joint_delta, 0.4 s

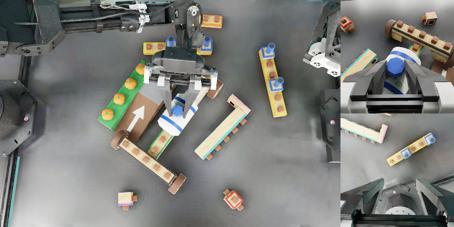R joints -23 -31 23 0 87 1, 87 -248 288, 7 19 -98, 92 -39 -1, 49. L joints 19 39 -18 -50 97 120, 2 -7 139, -83 8 -55, 8 100 1, 24. Camera -167 -22 774, 25 5 -97, 3 -100 -4

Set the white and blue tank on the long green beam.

R500500500500500500501 L501498510500494500476
